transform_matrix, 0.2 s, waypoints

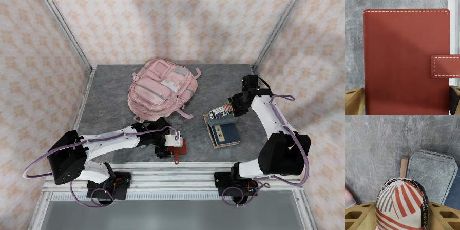R 334 -311 124, 36 6 -93, -89 -29 -36, 43. L 151 10 60, 4 -46 -89, -100 -3 -4, 78. Camera -114 0 849, 49 0 -87, -1 -100 0
right matrix: 0.291 -0.886 0.361 0.334 -0.955 -0.289 0.060 -0.311 0.051 -0.363 -0.931 0.124; gripper: 0.043
left matrix: 0.007 -0.999 0.043 0.151 -0.887 -0.026 -0.461 0.010 0.461 -0.035 -0.886 0.060; gripper: 0.078

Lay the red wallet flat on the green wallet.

right matrix: 0.233 -0.899 0.372 0.302 -0.971 -0.239 0.030 -0.321 0.062 -0.368 -0.928 0.126; gripper: 0.037
left matrix: 0.114 -0.977 0.181 0.170 -0.848 -0.191 -0.495 0.035 0.518 -0.097 -0.850 0.075; gripper: 0.073
